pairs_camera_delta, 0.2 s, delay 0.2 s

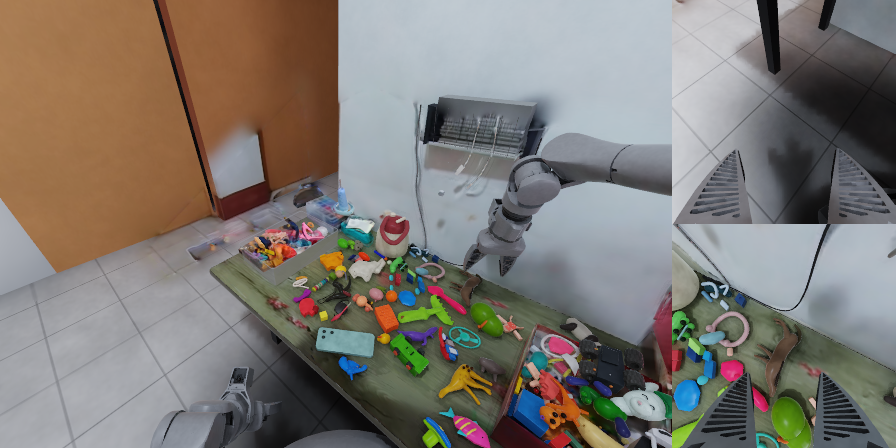R 430 133 790, 11 67 74, 97 9 -22, 88. L -221 510 761, 1 48 88, 100 0 0, 119. Base. Camera 670, 0 -84 -54

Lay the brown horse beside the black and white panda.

R: position x=-22 y=+36 z=+28 rotation rx=+0.5 ry=+0.7 rz=+1.9 grip=+1 | L: position x=+0 y=+0 z=+0 rotation rx=+0.0 ry=+0.0 rz=+0.1 | base forward=+0 left=+0 turn_left=+0.0
